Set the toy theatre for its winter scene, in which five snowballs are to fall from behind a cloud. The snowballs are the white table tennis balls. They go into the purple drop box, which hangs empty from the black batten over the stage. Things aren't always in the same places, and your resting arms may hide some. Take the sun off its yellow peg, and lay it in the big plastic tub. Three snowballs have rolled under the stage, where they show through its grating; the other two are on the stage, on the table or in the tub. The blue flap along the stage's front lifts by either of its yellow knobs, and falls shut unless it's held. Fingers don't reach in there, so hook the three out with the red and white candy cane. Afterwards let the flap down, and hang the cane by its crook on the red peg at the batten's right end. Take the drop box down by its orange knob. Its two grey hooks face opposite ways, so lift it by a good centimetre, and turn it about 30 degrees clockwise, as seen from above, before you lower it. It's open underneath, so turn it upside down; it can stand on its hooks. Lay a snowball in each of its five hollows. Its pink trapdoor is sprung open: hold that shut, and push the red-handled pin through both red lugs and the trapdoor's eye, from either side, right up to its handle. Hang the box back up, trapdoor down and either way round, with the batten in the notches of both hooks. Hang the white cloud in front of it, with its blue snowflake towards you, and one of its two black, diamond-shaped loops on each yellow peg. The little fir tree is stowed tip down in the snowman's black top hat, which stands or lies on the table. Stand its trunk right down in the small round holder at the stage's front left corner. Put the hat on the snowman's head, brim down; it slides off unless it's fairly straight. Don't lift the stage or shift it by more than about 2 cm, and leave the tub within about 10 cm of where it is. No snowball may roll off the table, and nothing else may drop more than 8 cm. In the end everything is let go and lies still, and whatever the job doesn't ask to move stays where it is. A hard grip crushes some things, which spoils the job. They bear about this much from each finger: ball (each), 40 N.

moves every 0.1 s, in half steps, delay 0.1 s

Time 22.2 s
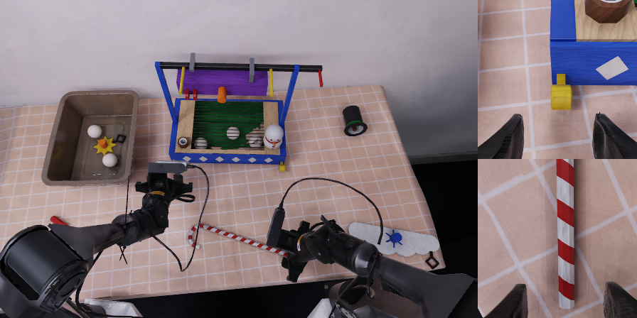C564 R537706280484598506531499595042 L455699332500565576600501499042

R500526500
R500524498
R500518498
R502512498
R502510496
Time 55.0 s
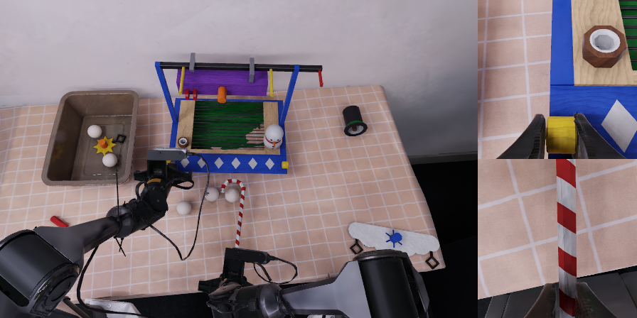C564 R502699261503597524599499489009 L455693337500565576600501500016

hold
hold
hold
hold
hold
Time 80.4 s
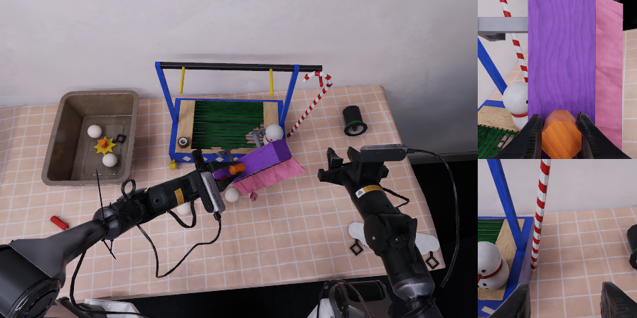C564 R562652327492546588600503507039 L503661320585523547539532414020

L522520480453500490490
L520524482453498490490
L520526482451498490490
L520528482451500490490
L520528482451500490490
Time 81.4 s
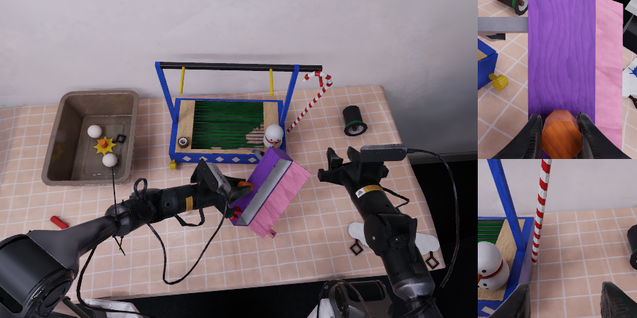C564 R562652327492546588600503507039 L508673312588537530544461420020

L522520476453502486490
L522518476453502486490
L522518476453502486490
L522518478453502488490
L522518478453502488490
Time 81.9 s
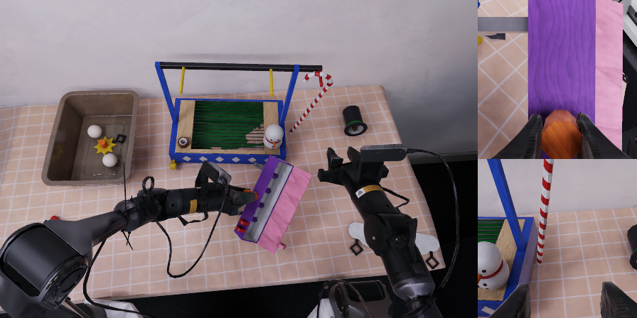C564 R562652327492546588600503507039 L511679308591538519541432439020

L522520476451502488490
L522520476451500486490
L516512481469502491490
L515508483473502492490
L515506485473502492490
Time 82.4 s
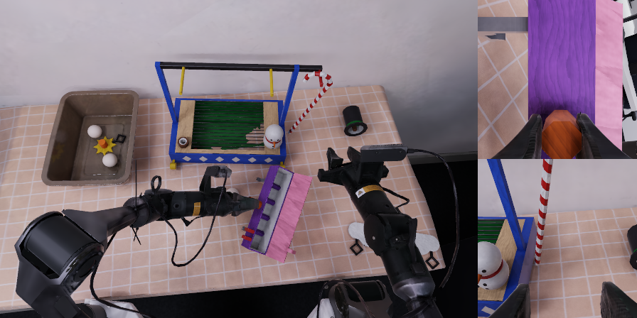C564 R562652327492546588600503507039 L514683305593536511537414464020

L515508483471502492490
L513504485481504492490
L513504485483504493490
L515506485481504492490
L515508485477502492490
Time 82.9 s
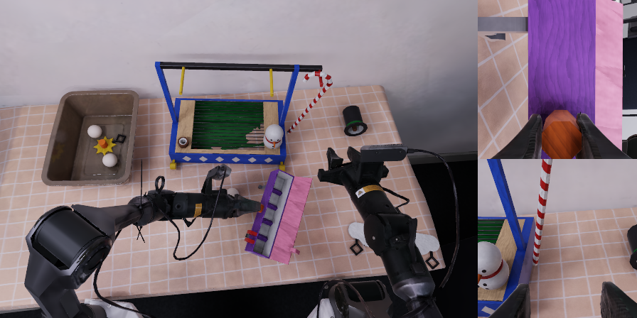C564 R562652327492546588600503507039 L515685303594533506533408480020

L515506485479502492490
L513500489486502495490
L511496493494502496490
L508494495
L506494494
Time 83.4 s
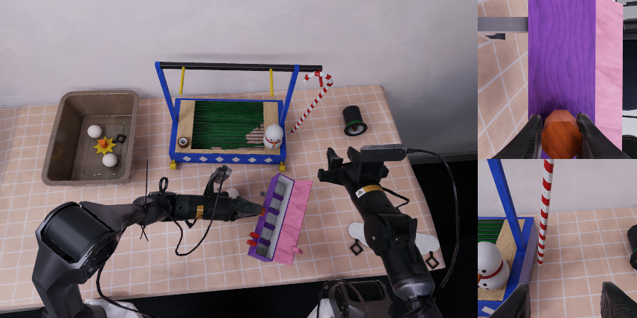C564 R562652327492546588600503507039 L516687301595531503531405491020

L506494494
L506496494
L506496496
L504498496
hold
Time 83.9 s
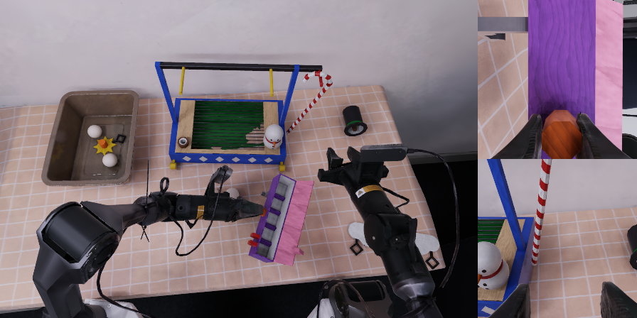C564 R562652327492546588600503507039 L517687301595530502530405491020

hold
hold
hold
hold
hold
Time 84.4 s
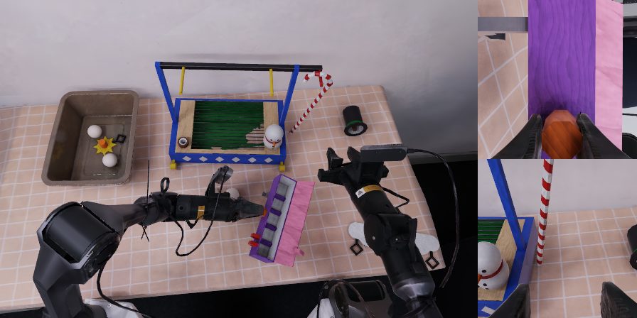C564 R562652327492546588600503507039 L517687300595530502530405491020

hold
hold
hold
hold
hold
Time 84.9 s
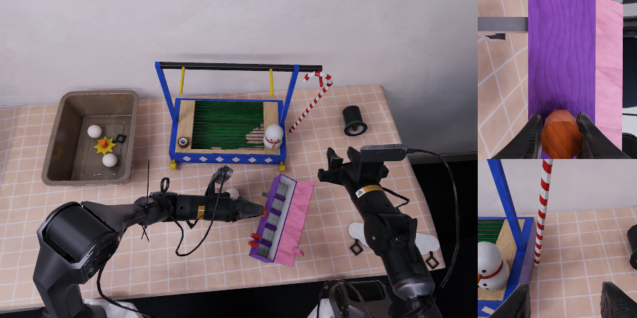C564 R562652327492546588600503507039 L517687300595530502530405491020

hold
hold
hold
hold
hold
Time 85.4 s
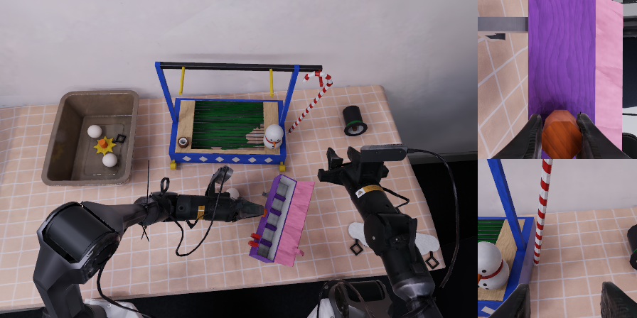C564 R562652327492546588600503507039 L517687300595530502530405491020

hold
hold
L500512502
L500526504500502500490
L500530506
L500526506
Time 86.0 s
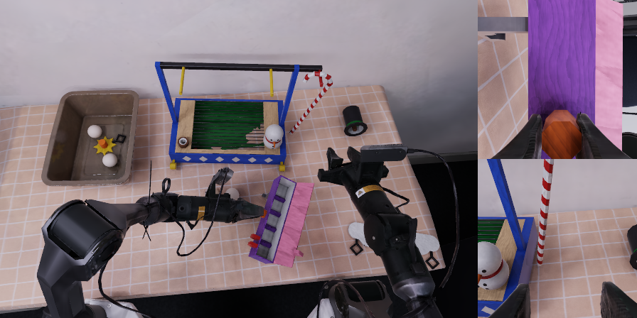C564 R562652327492546588600503507039 L518689300595530501530405491020

L502512506
L502502506
L500498506504500498514
L500496506502500500513
L500496506502500500510
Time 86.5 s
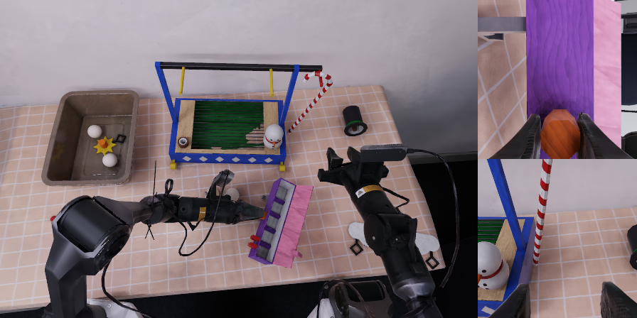C564 R562652327492546588600503507039 L518692300595530500530405490021

L498502506
L496504502
L496504502
L490514503500498502509
L481520507500498502509
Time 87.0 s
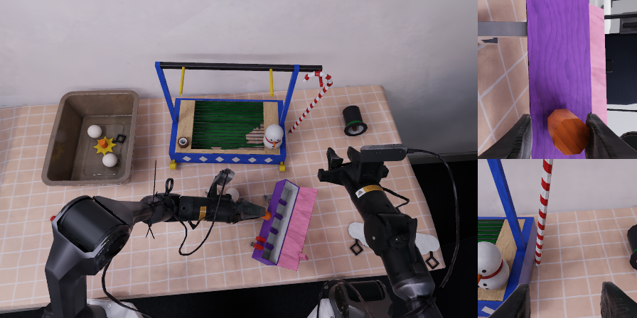C564 R562652327492546588600503507039 L518691301596529500529405489034

L484520505
L482522503
L482526499
L480528496
L480528496
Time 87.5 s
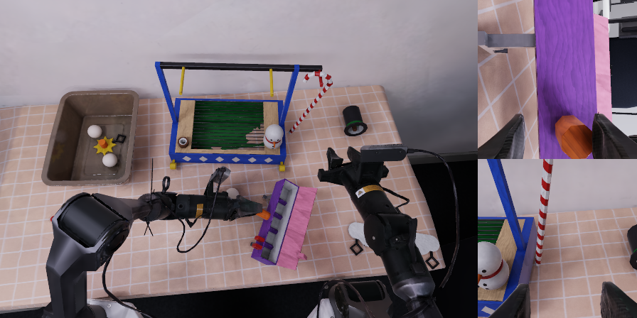C564 R562652327492546588600503507039 L516692303596528502528405489040

L482530495
L482530495
L487524493
L489516491
L493512489
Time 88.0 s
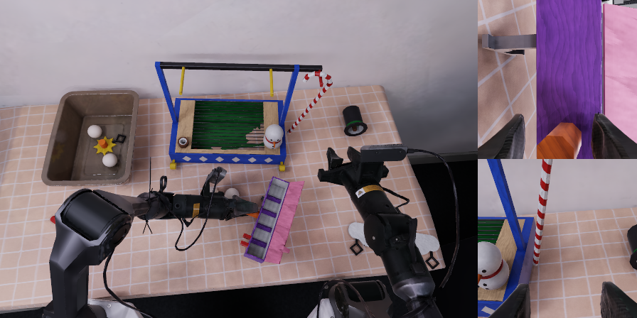C564 R562652327492546588600503507039 L514695304596529502529405489041

L495510490
L495510490
L495510490
L495510492
L496506496
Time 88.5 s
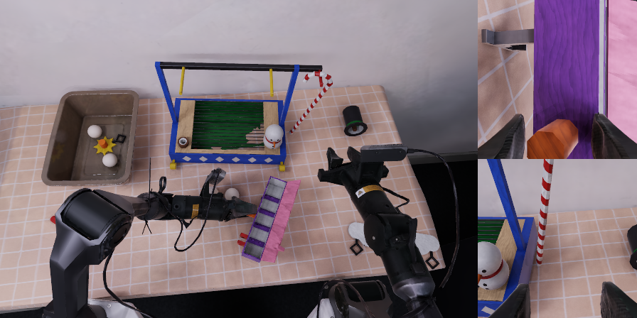C564 R562652327492546588600503507039 L513696303596529502529405489041

hold
hold
hold
hold
hold
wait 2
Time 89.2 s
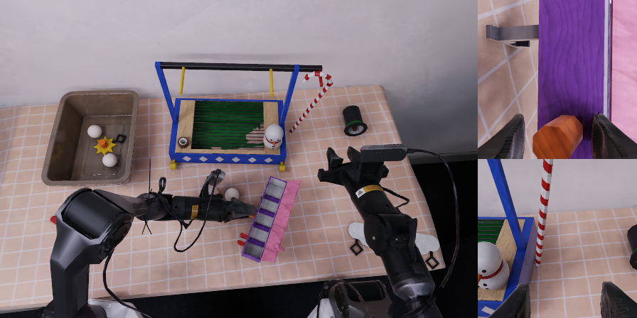C564 R562652327492546588600503507039 L513697303596529501529405490041

hold
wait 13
L470484498
L442466497
L438426499506496502500
L448392502510492503500
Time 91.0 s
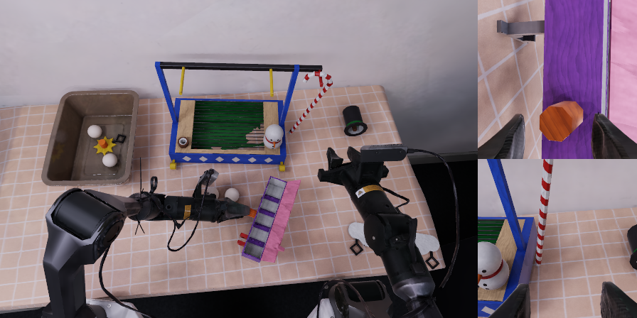C564 R562652327492546588600503507039 L507694302595530502530405490041

L465406505522482506500
L475436510527474508500
L479466514533470513524
L480476518537468513524
L480478518539468515511
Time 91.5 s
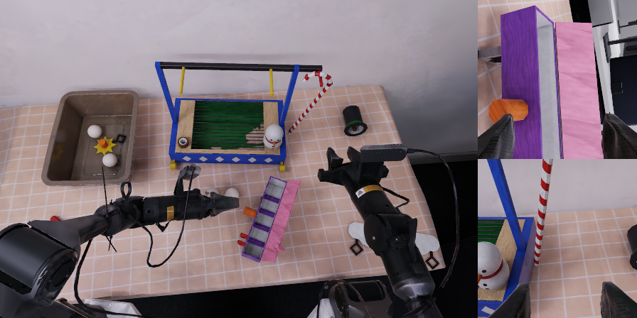C564 R562652327492546588600503507039 L500679303593532519536409478058

L480478518539470517500
L478476520537470519500
L476474520536470521500
L472472520532470525500
L470470518530470526500
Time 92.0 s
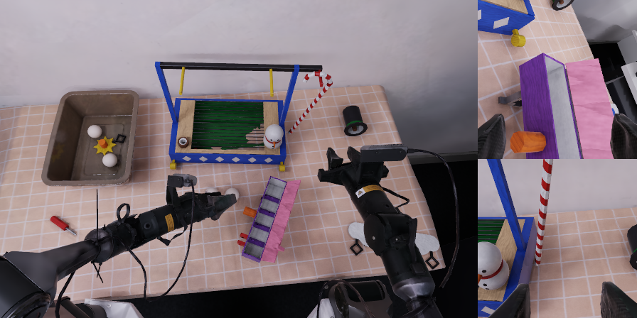C564 R562652327492546588600503507039 L497675306584534542550421465064

L465466517524470530500
L460462519520470532500
L448450520501470532500
L440434523488470529500
L432422521471478516500
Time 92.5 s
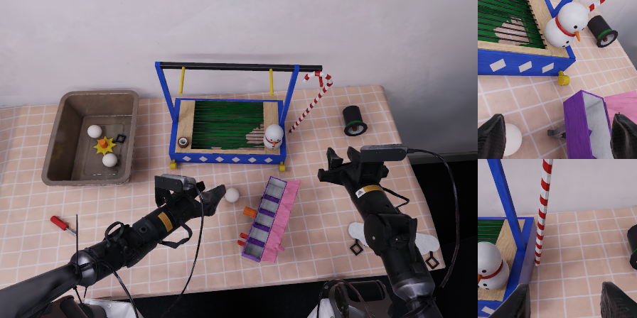C564 R562652327492546588600503507039 L487668311562544565575443467064

L433422513460488503500
L428444516458492493500
L432462519465498489500
L438474521469500487500
L442486527477498492500
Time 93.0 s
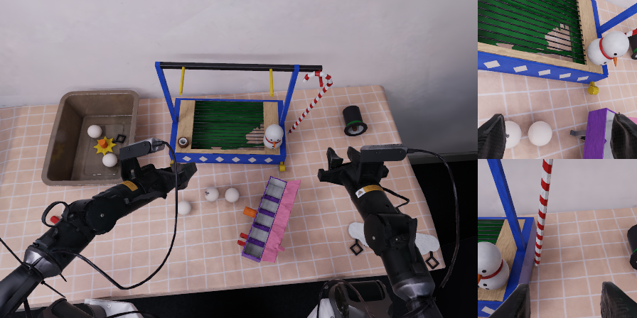C564 R562652327492546588600503507039 L470657317552561560579440492064

L443502534480494496500
L441512537484492501500
L460508525488494499500
L462510527490492503500
L457516533489490507500
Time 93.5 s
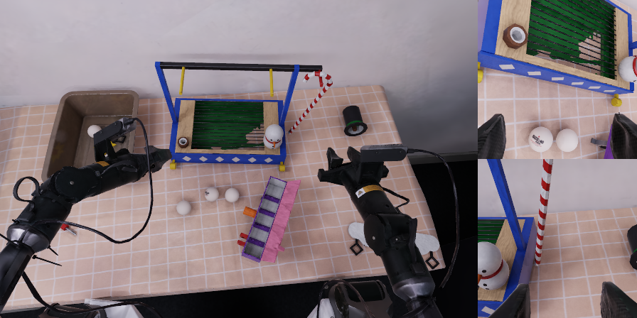C564 R562652327492546588600503507039 L457659324548568556580440505064

L447524540489486509500
L459516531491490507500
L459518531491488509500
L453520536491486511500
L442528544489482515500
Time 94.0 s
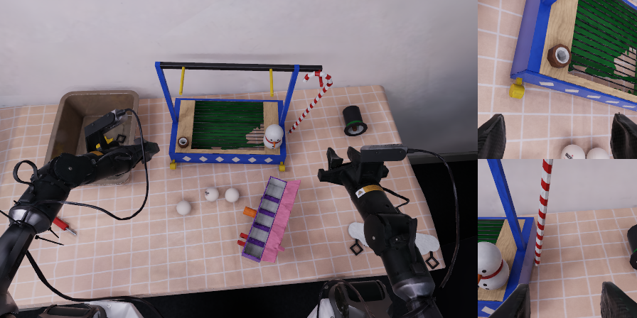C564 R562652327492546588600503507039 L447665330538575554583447515064

L457518535491486511500
L455518537493486511500
L448520542493484513500
L438526549493480515500
L453516538495484510500
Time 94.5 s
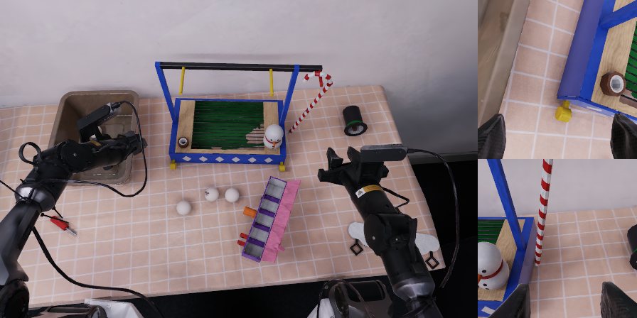C564 R562652327492546588600503507039 L436672337524583551587458527064

L453516540495484512500
L446518544495482514500
L438524551493480515500
L453516538495484512500
L451516538495484512500
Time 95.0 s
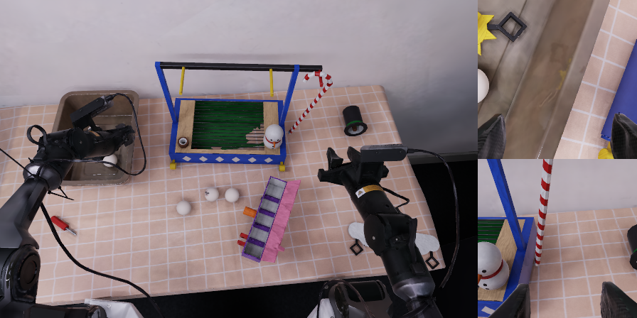C564 R562652327492546588600503507039 L425679345509588547587470539064

L446520542493482513500
L438526547491480517500
L453518532491484513500
L451520530491482513500
L445522536491480513500
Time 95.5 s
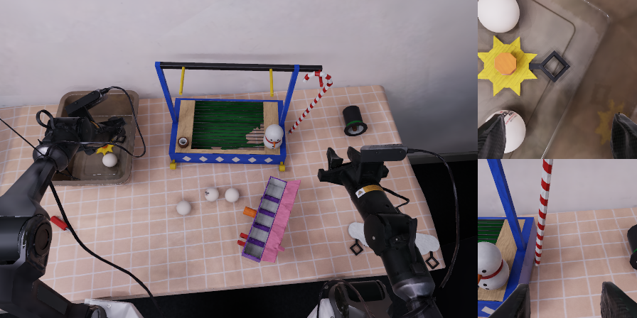C564 R562652327492546588600503507039 L414685352495590543585481549064

L439524539491480515500
L449518530491484511500
L458514525493484511500
L462510521493486509500
L464508521495486510500
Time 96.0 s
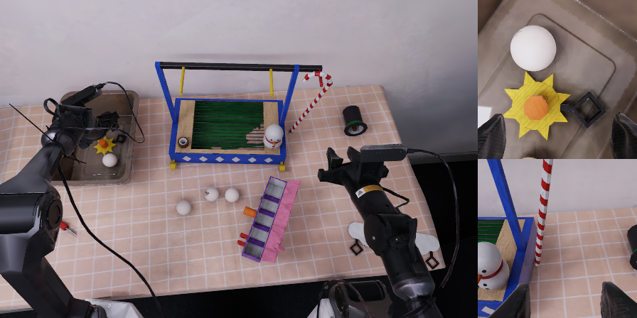C564 R562652327492546588600503507039 L405692359483592536581492558064

L468506518495488508500
L475502514496488506500
L479500510496490504500
L481498509498492504500
L481498509498492504500
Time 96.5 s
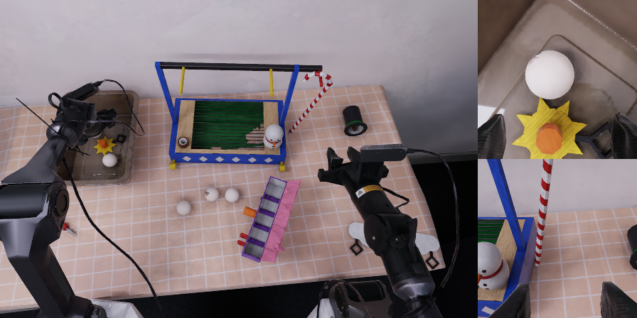C564 R562652327492546588600503507039 L400695362477592532578498562064

L481498509498492504500
L483498509498492504500
L488496505498492504500
L492492503500494502500
L494490502
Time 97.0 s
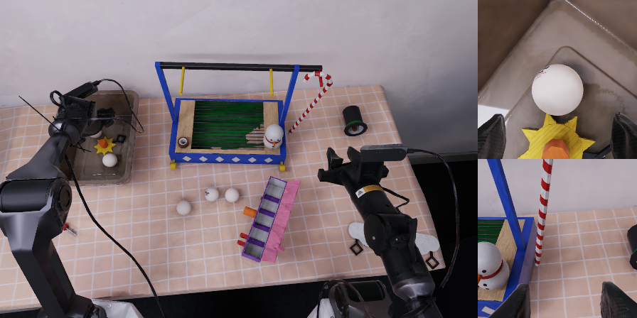C564 R562652327492546588600503507039 L397696364474592530577501564064

L496490502
L498488502
L498488502
L498492500
L498494500
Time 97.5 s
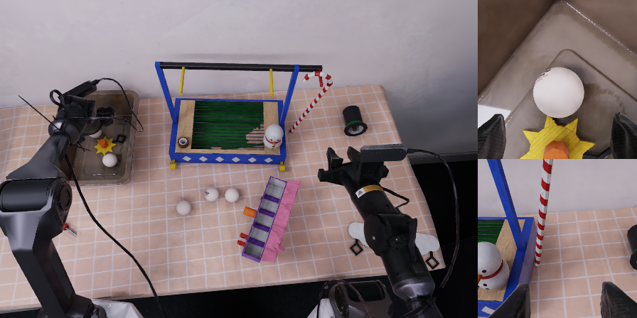C564 R562652327492546588600503507039 L397696364473591530576501565064

L498496500
hold
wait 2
L493516507
L489530513
L487536515
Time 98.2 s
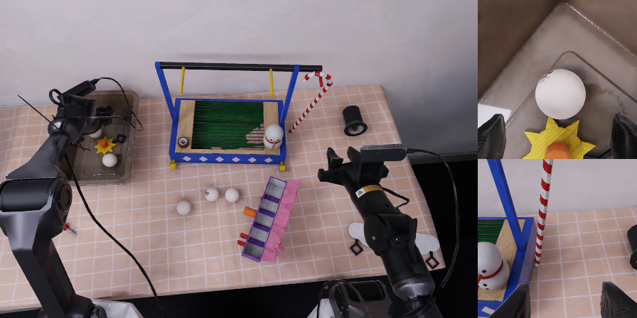C564 R562652327492546588600503507039 L396696364473592530575501566064

L489536517
L493528517
L495522518
L497520516
L497516514
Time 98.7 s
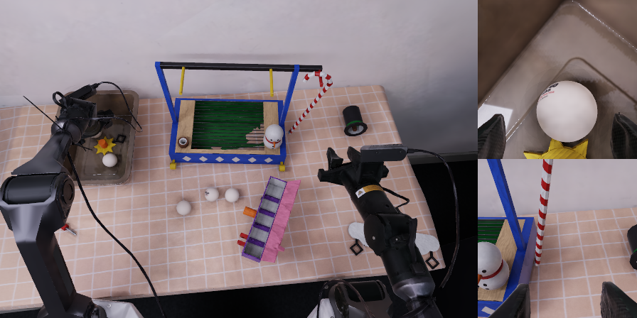C564 R562652327492546588600503507039 L394702366473592528575502566064

L497516514
L497516514
L497516514
L499512512504500500495
L499506510502500500495
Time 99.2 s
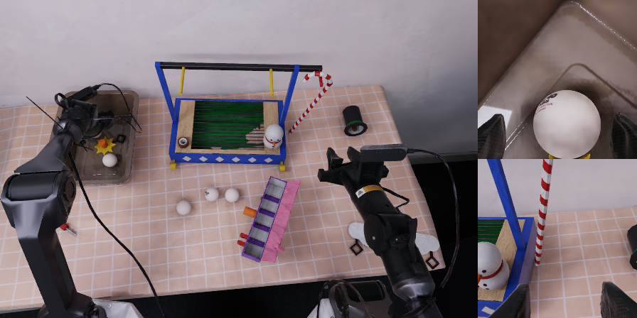C564 R562652327492546588600503507039 L393705367472592528575502566063

L501504508502502500492
L502502506502502500492
L502504504502502500492
L502504504502502500492
L502504504502502500492
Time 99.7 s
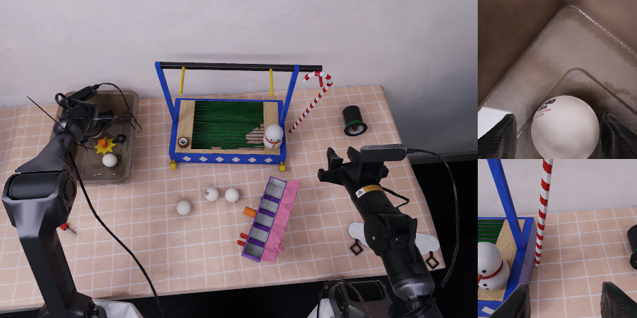C564 R562652327492546588600503507039 L393705368472592529575502567049

L502504502500502500492
L502504500500500500492
L502504498500500500492
L502502498500500500492
L502502498500500500495
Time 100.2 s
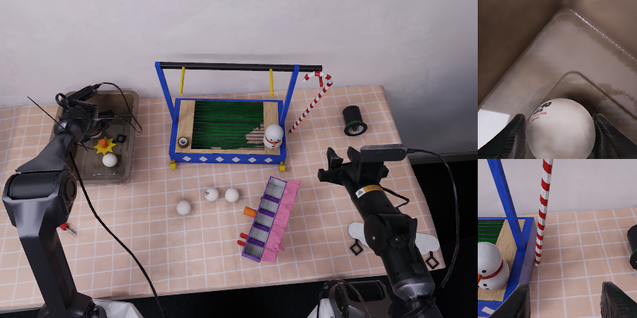C564 R562652327492546588600503507039 L393706368472591530575501566039

L502502498498500500495
L502502498498500498506
hold
hold
hold
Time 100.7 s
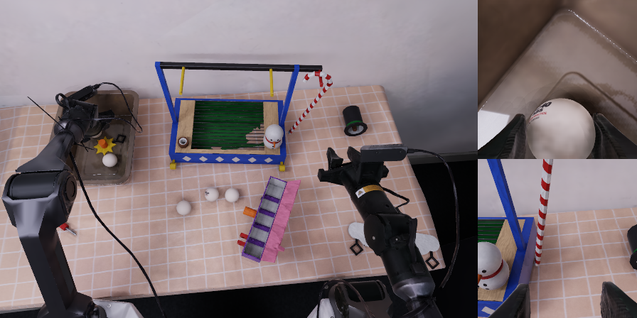C564 R562652327492546588600503507039 L393706368472591530575501566039

R505494484492498499500 L505472492
R511488469484494497500 L509442487
R511490465482494497500 L511436487
R509492459478492494500 L511416491
R510492453474490494500 L508404495
R514488447473490492500 L511396493
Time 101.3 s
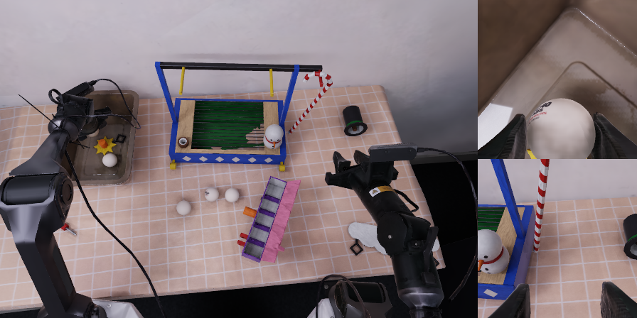C564 R564649322491553584600502510039 L394698366473592528574502567039

R505494458478490494500 L508416497
R498500474486494499500 L525426486500508502500
R497506486492496499500 L542430477496516502500
R497506492 L548430472494520500500
R498504494 L561448467494526500500
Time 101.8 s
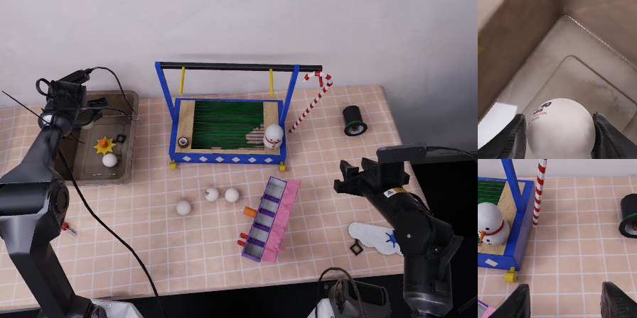C564 R566647317489561578599500513039 L397684363473592527577503563039

R496504494 L571468462492532499500
R498502494 L565486463492530499500
L567494459490532499500
L570496455490534499500
L561494463492530499500
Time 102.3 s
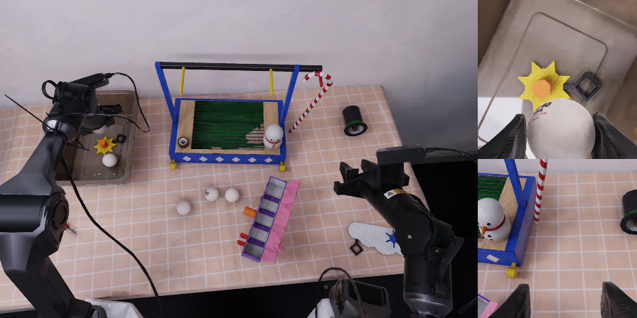C564 R566647316489562577599500514039 L408679357479594527587506548039

L565492461492532499500
L569492459492536499500
L561492463494532500500
L563492459494532498500
L568494455494534498500
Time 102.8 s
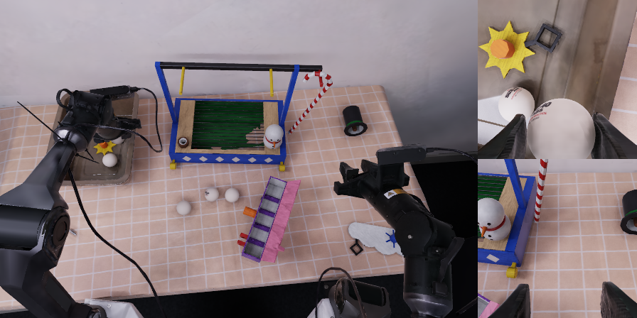C564 R566647316489562577599501514039 L422679349486596524596508526039

L559492463496530500500
L563492463496534500500
L567492459496536498500
L557494464496530498500
L561494463498534498500
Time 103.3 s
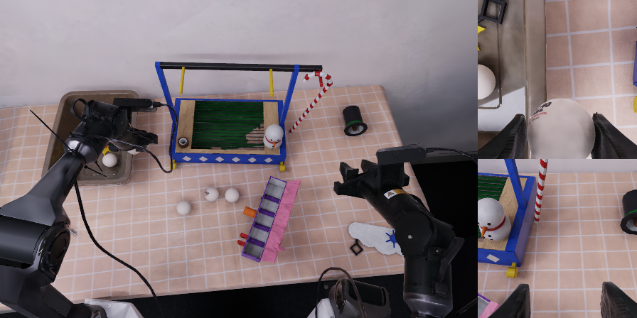C564 R566647316489562577599501514039 L435679341493597522600507501039

L566494457498536498500
L555492464498532498500
L561492465500534498500
L567492461500538498500
L555494468500530498500
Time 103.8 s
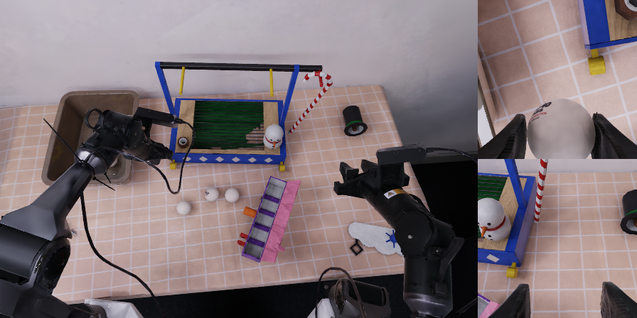C564 R566647316489562577599501514039 L447680334498598520597506478039

L559492467500532496500
L565492461500536496500
L553492468500530496500
L559492465500534496500
L565492461502538496500
